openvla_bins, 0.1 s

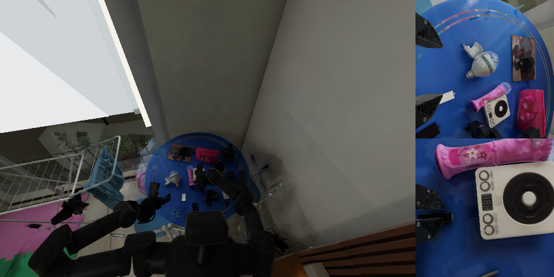R -49 395 1293, -3 56 83, 100 0 3, 14. L -284 359 1044, 11 1 99, 98 16 -11, 69. Camera 1260, 2 -65 -76

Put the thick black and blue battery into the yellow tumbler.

127 127 127 127 128 128 0 128 128 128 128 128 128 164
